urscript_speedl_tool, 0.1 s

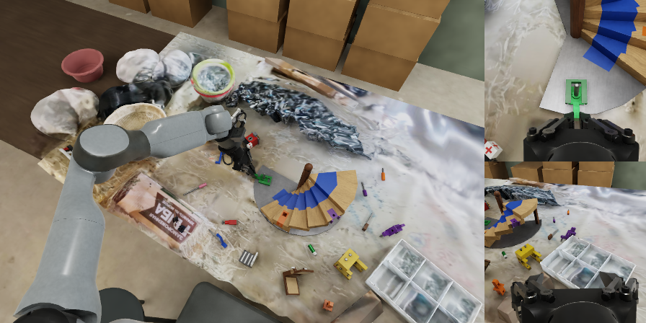R 450 719 -49, 8 60 80, 99 2 -11, 89. L 44 927 517, 47 87 -15, -28 -1 -96, 10. Camera 949, 0 85 53, 100 0 0

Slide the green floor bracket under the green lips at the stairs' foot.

speedl(in_tool([0.000, 0.000, 0.000, 0.00, 0.00, 0.00]), a=5) # right
rq_move(0) # right
speedl(in_tool([-0.004, 0.002, -0.002, 0.00, 0.00, 0.00]), a=5) # left
rq_move(255) # left
